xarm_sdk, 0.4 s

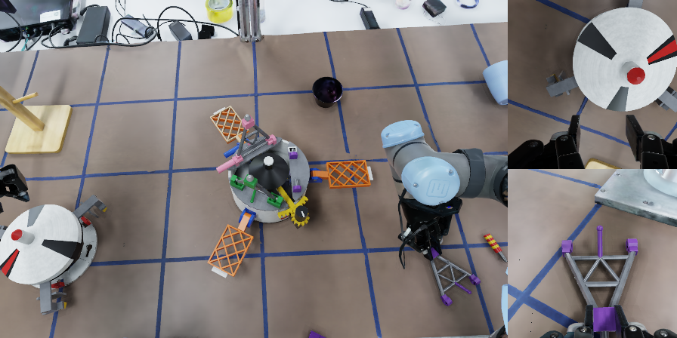R 301 -393 19, -62 -34 -70, -47 88 0, 22. L 394 471 233, 8 5 -100, -42 91 1, 46. Camera 171 -8 803, 42 2 -91, -4 -100 -4
right.set_servo_cartesian([301.1, -392.9, 19.3, -179.8, -45.2, -151.8])
right.set_gripper_position(214)
left.set_servo_cartesian([394.3, 471.0, 232.9, 179.5, 5.3, -155.1])
left.set_gripper_position(446)

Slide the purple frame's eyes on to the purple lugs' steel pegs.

right.set_servo_cartesian([301.1, -392.6, 19.4, -179.8, -45.2, -151.8])
right.set_gripper_position(0)
left.set_servo_cartesian([350.2, 504.4, 189.4, 179.8, 0.0, -149.0])
left.set_gripper_position(445)
